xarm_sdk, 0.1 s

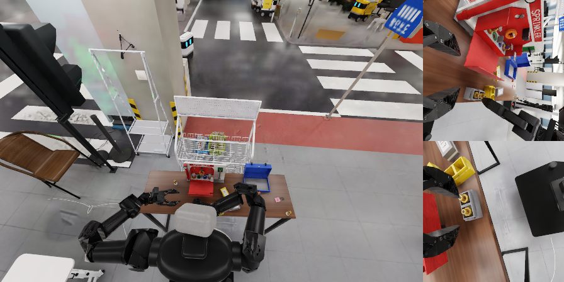R 291 20 147, 25 -8 -97, 29 96 0, 57. L 357 186 161, 23 -88 -41, -96 -27 3, 62. Camera -45 -56 1357, 62 2 -79, 5 -100 1
right.set_servo_cartesian([291.1, 20.0, 146.5, -179.9, 14.9, 163.2])
right.set_gripper_position(491)
left.set_servo_cartesian([357.2, 185.8, 161.4, 176.3, -65.9, -71.1])
left.set_gripper_position(542)

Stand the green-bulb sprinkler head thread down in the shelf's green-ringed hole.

right.set_servo_cartesian([296.8, 18.1, 128.1, -179.9, 14.8, 163.2])
right.set_gripper_position(296)
left.set_servo_cartesian([357.2, 185.8, 161.6, 176.3, -65.9, -71.3])
left.set_gripper_position(543)
